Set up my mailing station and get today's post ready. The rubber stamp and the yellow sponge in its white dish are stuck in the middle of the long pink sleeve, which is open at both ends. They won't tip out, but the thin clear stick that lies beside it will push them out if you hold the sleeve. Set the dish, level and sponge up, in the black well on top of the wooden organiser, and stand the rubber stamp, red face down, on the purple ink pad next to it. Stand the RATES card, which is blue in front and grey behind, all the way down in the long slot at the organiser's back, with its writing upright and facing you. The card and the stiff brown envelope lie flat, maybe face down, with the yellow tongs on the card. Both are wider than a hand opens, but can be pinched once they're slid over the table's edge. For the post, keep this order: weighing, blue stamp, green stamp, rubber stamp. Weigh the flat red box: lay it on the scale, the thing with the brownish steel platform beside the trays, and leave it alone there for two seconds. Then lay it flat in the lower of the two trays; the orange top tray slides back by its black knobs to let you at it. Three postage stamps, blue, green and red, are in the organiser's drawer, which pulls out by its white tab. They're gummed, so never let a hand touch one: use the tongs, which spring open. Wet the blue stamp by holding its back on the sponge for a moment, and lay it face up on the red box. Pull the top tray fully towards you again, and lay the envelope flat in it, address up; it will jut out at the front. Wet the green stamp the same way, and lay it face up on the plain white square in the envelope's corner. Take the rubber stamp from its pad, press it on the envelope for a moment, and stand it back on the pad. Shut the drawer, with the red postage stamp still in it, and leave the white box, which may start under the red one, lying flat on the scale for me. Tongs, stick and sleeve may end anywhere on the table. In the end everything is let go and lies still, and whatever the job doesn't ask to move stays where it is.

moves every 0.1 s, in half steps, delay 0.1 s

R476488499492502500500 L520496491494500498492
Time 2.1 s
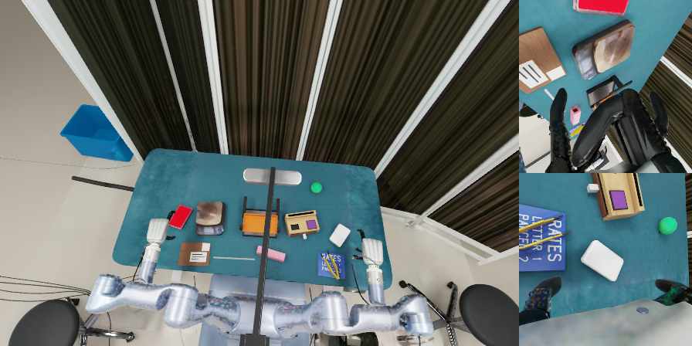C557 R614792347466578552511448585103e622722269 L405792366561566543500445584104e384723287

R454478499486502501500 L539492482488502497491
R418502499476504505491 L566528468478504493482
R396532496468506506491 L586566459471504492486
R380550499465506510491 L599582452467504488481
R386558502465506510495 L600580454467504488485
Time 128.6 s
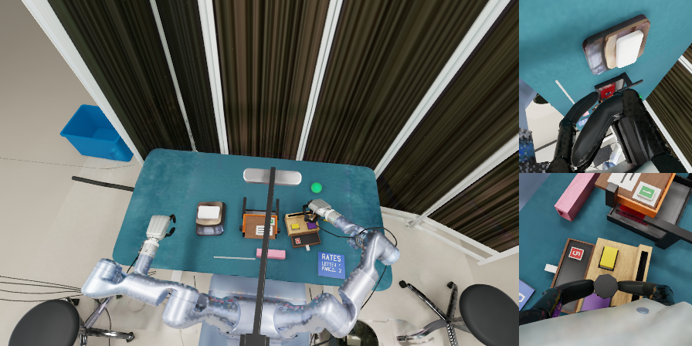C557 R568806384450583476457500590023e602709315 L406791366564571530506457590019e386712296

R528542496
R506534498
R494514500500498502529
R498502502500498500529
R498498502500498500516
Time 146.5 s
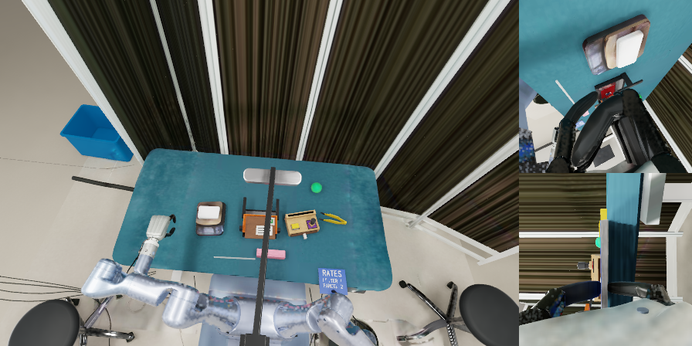C557 R591836306512500599500600500005e601735225 L406791366564571530506457590020e386711296

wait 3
R500482500 L524480499494500492500
R500464500 L548460499487498485500
R490440509504496500500 L584468501480498471505
R485426517508494498500 L610490500472496462505
R465430548522484491500 L626500499470496458505
R446440571533474484500 L624498501470496458505
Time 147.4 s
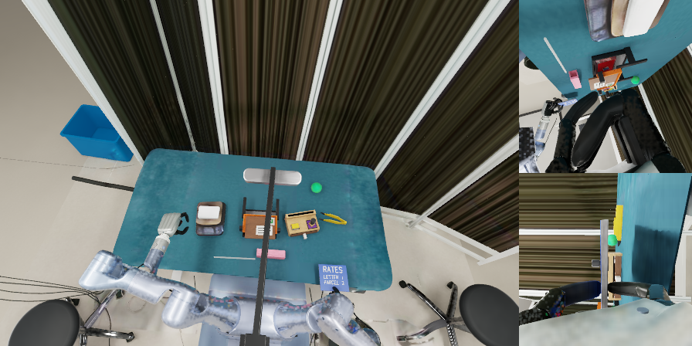C557 R589823309508495600502600505005e601729224 L426787365579558520495474596020e389702300

R433442586539472486500 L624498499470496458506
R429442588539472488500 L624498499470496458506
R431442588539472486500 L626500499469496456506
R431442590541472486500 L626502501469496456505
R431442590541472486500 L626502499469496456506
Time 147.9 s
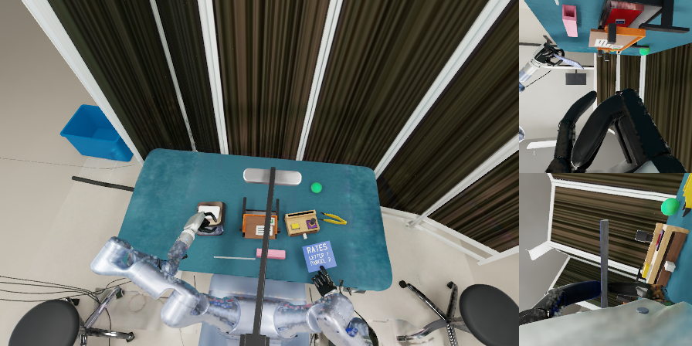C557 R573809330481463591511591540005e594742224 L457786366595527513486505599024e394703310

R429440588541470486500 L630500495470498458506
R429440588541470486500 L630498495470498458507
R429442588539470486500 L630498495469498456506
R429440588539470486500 L628500497469496456506
R429440588541470486500 L628500495470496458505
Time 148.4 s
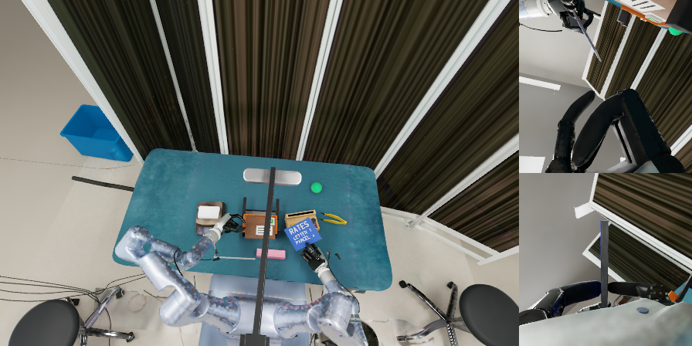C557 R556795353452440564508569572005e591760236 L490786365599491514490537592030e403714323

R455462551524482493500 L628500495470498458506
R483482515508494502500 L628500495469498456506
R496498500 L576500496483498475505
R496496500e510494503 L526500495496500494500
R496494498e514492503
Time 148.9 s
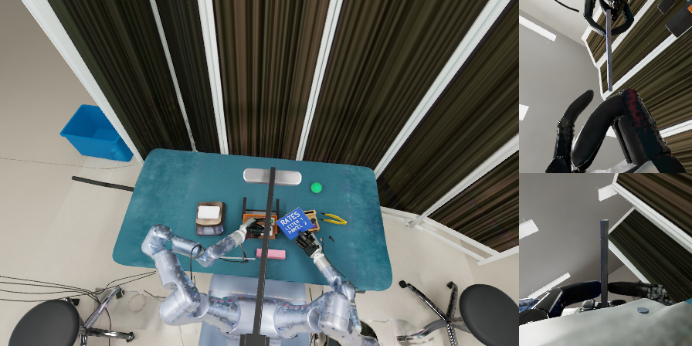C557 R549790362444434550503558581005e590768247 L516786364591465521503558582033e413728330

R498496500
hold
hold
hold
hold
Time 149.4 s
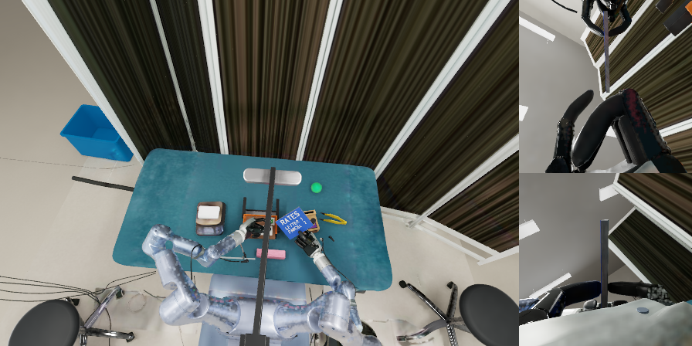C557 R549789362444433549503558582005e591767247 L516786364591466521502557582033e414728331

hold
L520492507496502500500
L543486512494504500500
L547482511
L540488508496502500500
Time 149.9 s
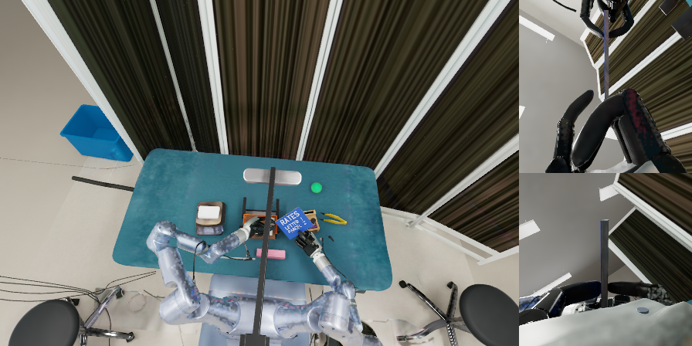C557 R549789362444433549503558582005e591767247 L521785366592466521503559580033e418726334

L534492506
L532492504
L518496501
L504498502
L498500502502498500463
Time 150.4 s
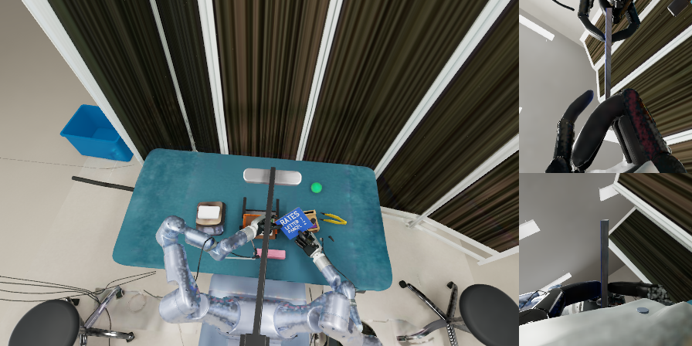C557 R549789362444433549503558582005e591767247 L528783367592467521504561579033e425724337

L498500502502500500463
L500500500500500500493
hold
hold
hold
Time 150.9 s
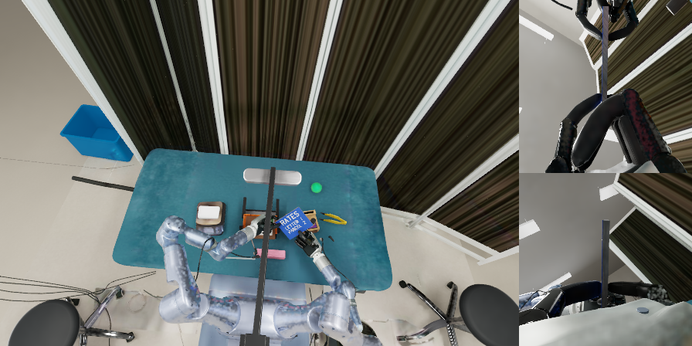C557 R549789362444433549503558582005e591767247 L528783367592466521504560580005e425724337

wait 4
R500500500500500500535
R500500500500500500535
R500500500500500500519
R500500500500500500506
hold
hold
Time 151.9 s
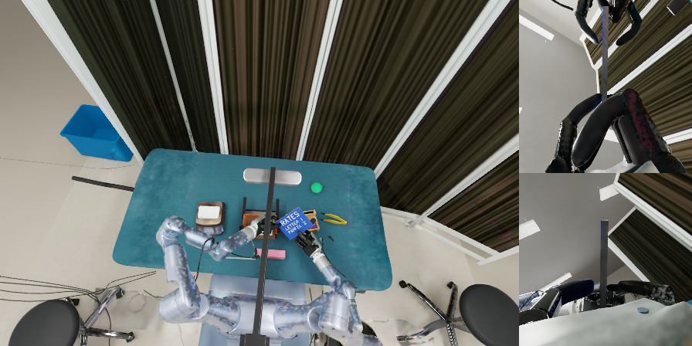C557 R549789362444433549503558582027e591767247 L528783367592466521504560580005e425724337

hold
R521516487
R543532474
R545516475
R531488480500500500500 L500498500
R535476490505500476500e535466484 L509484516509500512500
R546476497512502455500e543458484 L520474529517500523500
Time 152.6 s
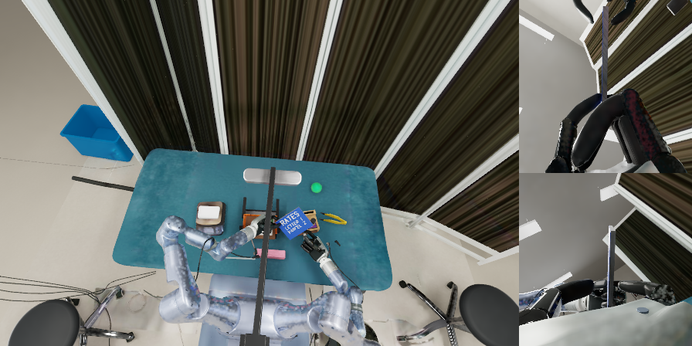C557 R557791357441435548505557582028e591765244 L528782368592468521503560580005e428723337

R548476501513502449500 L535488548530500534500
R548474503511504449500 L544514562537500544500
R550478501513504445500 L548526561537500548500
R554484499511504443500 L549526557537500548500
R556484499511504443500 L549526557539500548500
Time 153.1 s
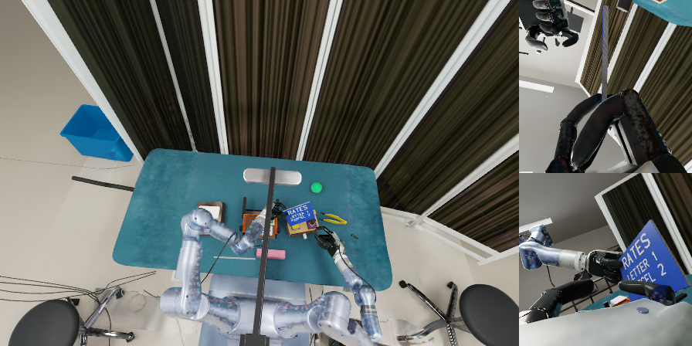C557 R570784357417466544532537587028e601753240 L539784384599503515485527595005e455714340

R554484497511504443500 L549526557539500546500
R554488497511504443500 L538542540528500534500
R554494495511502439500 L525556525517498523500
R554494495511502439500 L509544510507500512500
R554494497509502441500 L504516498
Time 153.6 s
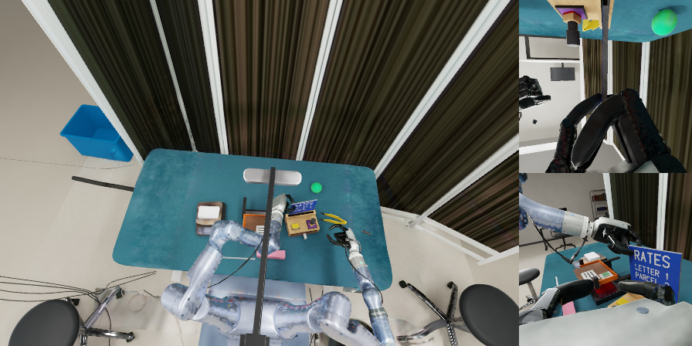C557 R582782357411505545545510589028e605744236 L547793394595525519481500598005e476719334

R554504495507502442500
R556514493507500440500
R556516491505498440500e491498488
R558514493507500440500
R554518493507494444500
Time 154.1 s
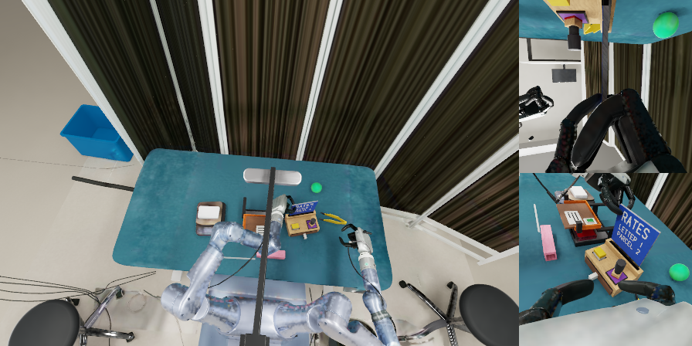C557 R596784355426548546541479589028e607738235 L547794394595526518481500598005e477721334

R532516494504490464500e523468515
R532526492503480448500e538452528
R544532492506476436500
R549534489508474429500
R526518495506484460500
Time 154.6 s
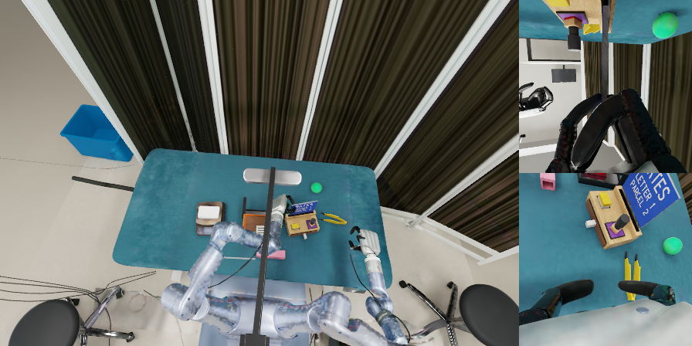C557 R608790353450576542515460591028e612733238 L547794394595526518481500598005e477721334

R504504498501496488500
hold
hold
hold
hold
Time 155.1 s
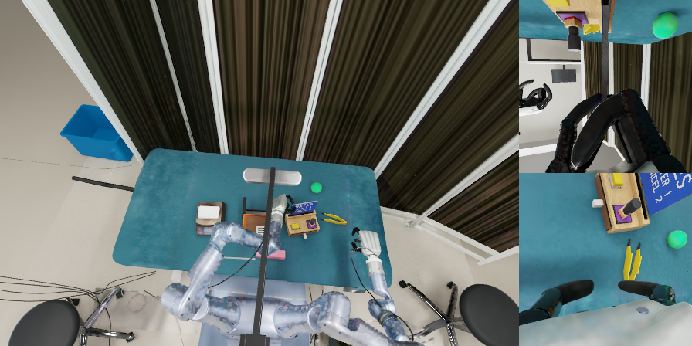C557 R610791353457581541506458590028e613732240 L547794394595526518481500598005e477721334

L500506498
L500512498
L500510498
L500508500500502500500
L502508500
L500510500
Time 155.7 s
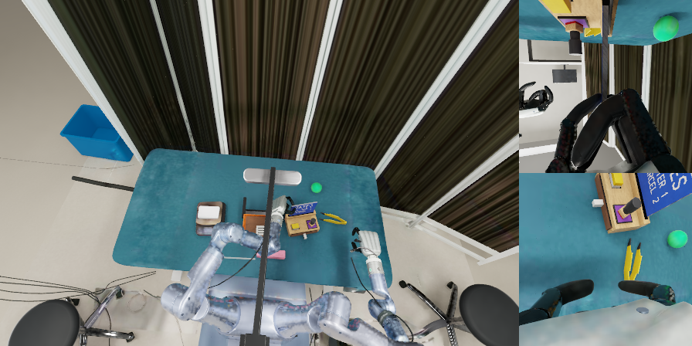C557 R610791353458581541506458590028e613732240 L547796394595526518482500598005e477722333

L502510498
L500512500
L500512500
L500514500
L502516500
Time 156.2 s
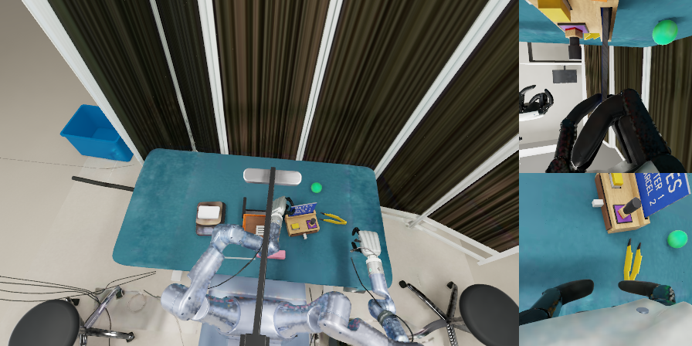C557 R610791353458581541506458590028e613732240 L547798394595526518482499598005e477725333

L502512500
L502510498
L502512500
L500512500
L500512500
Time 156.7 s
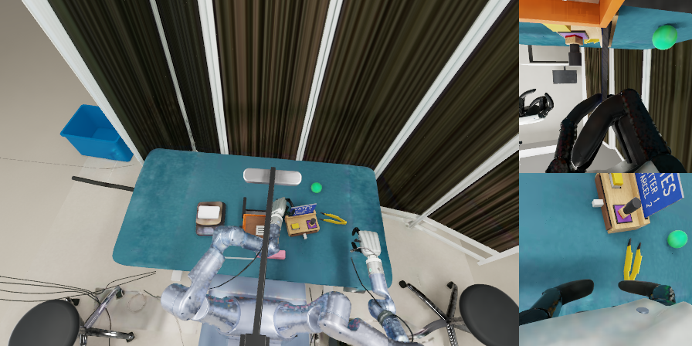C557 R610791353458581541506458590028e613732240 L547802394595526518482500598005e478727332

L500512500
L502510498
L502504500
hold
hold
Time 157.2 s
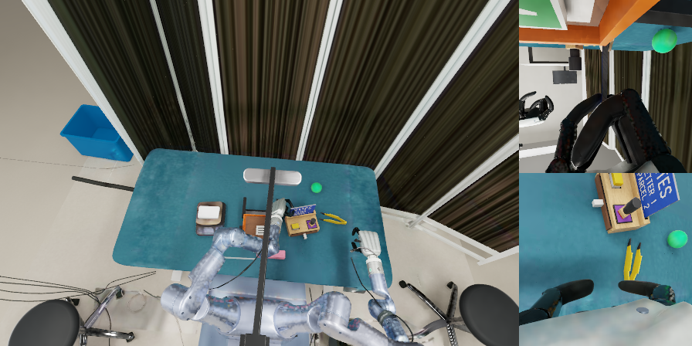C557 R610791353458581541506458590028e613732240 L547803394595526518482500598005e478729332

hold
L500500498500500500535
L500500498500500500535
L500502500500500500519
L500500500500500500505
hold
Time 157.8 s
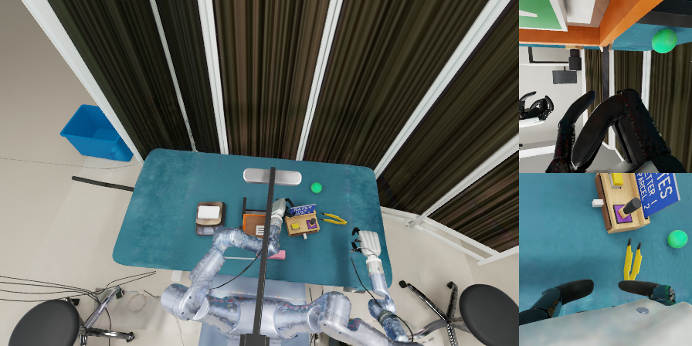C557 R610791353458581541506458590028e613732240 L547803394595526518482500598028e477728332

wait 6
L480492495
L457482490
L452468497
L458458500
L432470496498500494500
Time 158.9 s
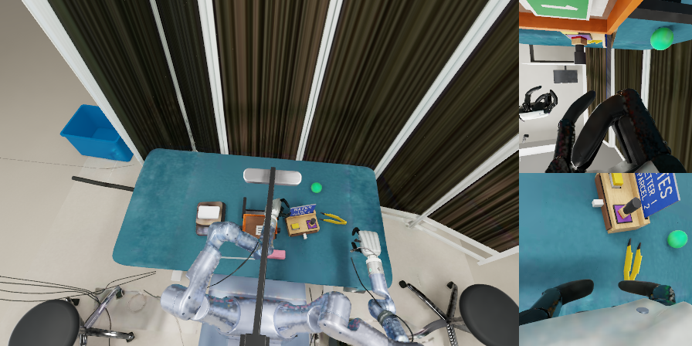C557 R610791353458581541506458590028e613732240 L540799392595526517482500598028e471723336

L399486494493500490500
L377490487489500491500
L377478479489500487500
L370476475489498485500e358478502
L366476471491496482500e351482486
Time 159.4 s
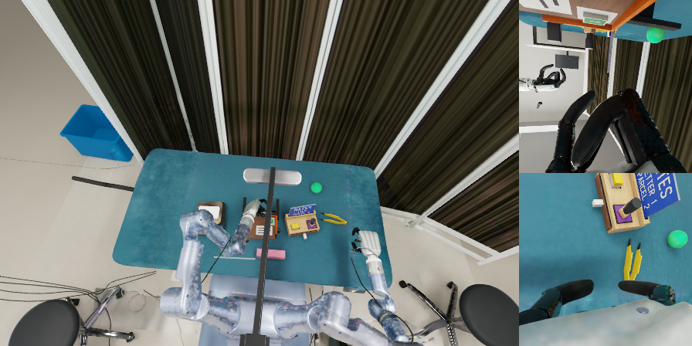C557 R610791353458581541506458590028e613732240 L514793387598516515483510598028e447714341

L366478471493492482500
L368484471495494484500
L368488471501494490500
L366492469506494498500
L368494469510494503500
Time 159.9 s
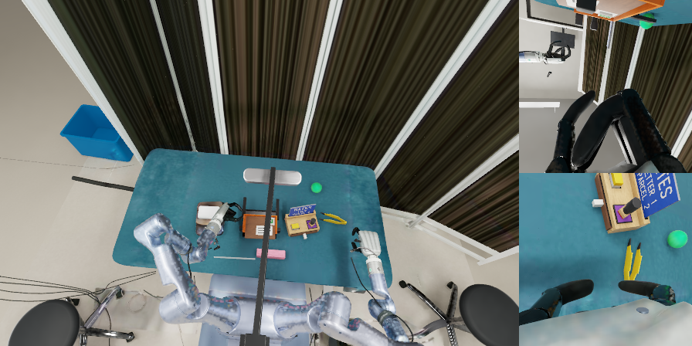C557 R610791353458581541506458590028e613732240 L480788380598503520480516597028e415710332

L368496471517494511500
L370500471521498521500
L370502473524500527500e440502435
L368504473528500536500e448504439
L368506473531502546500
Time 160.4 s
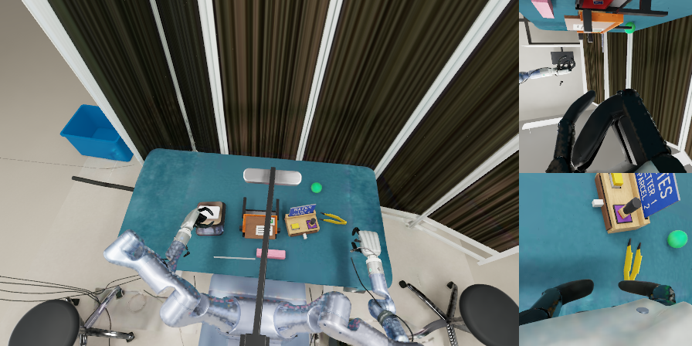C557 R610791353458581541506458590028e613732240 L446787373596515523477494597028e397710317

L370506475529504556500
L370510475530504562500
L397510482521504557500
L425514486513506549500
L437510492511506547500
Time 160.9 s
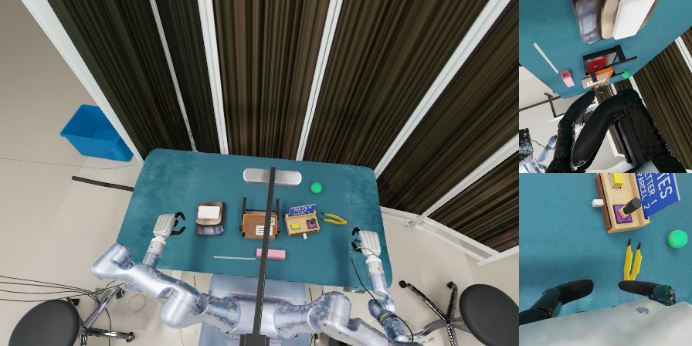C557 R610791353458581541506458590028e613732240 L416790367579555528493463593028e391712307

L431512490511504547500
L462508494505502526500
L490506497
hold
hold
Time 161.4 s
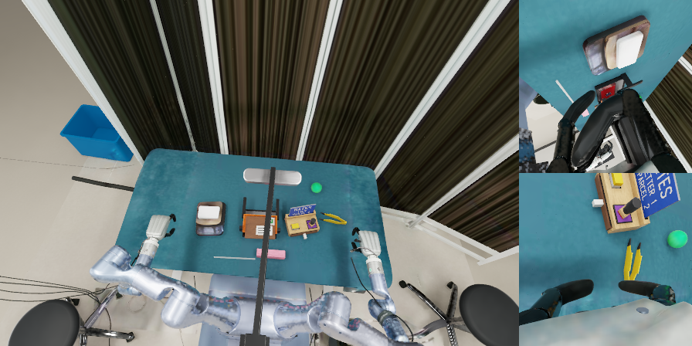C557 R610791353458581541506458590028e613732240 L406791366563572530506458590028e390713306

hold
hold
hold
hold
hold
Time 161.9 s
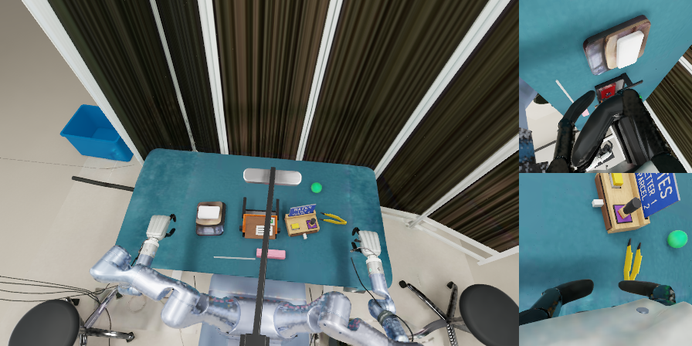C557 R610791353458581541506458590028e613732240 L406791366563571530506458590028e390713306

hold
hold
hold
hold
hold
